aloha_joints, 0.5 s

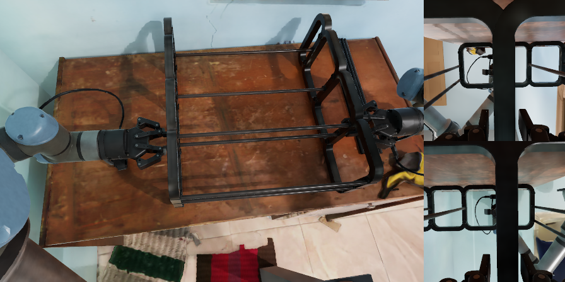R joints -114 -127 -98 -130 157 4, 446 -386 133, 2 100 -6, -100 2 0, 34. L joints -68 -120 -114 -123 23 -2, 459 82 120, -1 -100 -4, 100 -1 0, 34. Camera 207 42 728, 37 -9 -93, -12 -99 5
[-1.195, -2.103, -1.991, -2.149, 0.404, -0.036, 0.39, -1.995, -2.215, -1.715, -2.270, 2.748, 0.077, 0.39]

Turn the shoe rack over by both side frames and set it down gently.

[-1.204, -2.117, -1.983, -2.178, 0.394, -0.004, 0.00, -1.985, -2.244, -1.698, -2.342, 2.755, 0.002, 0.00]
